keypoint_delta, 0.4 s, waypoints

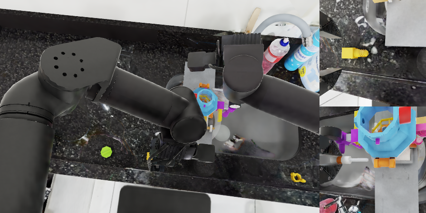R 243 724 291, 25 97 -5, 13 2 99, 13. L -23 808 90, -26 97 3, -7 1 -100, 58. Camera 884, 0 95 31, 100 0 0

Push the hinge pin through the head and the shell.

R490495505504501516501500490 L500499501499501497500500505
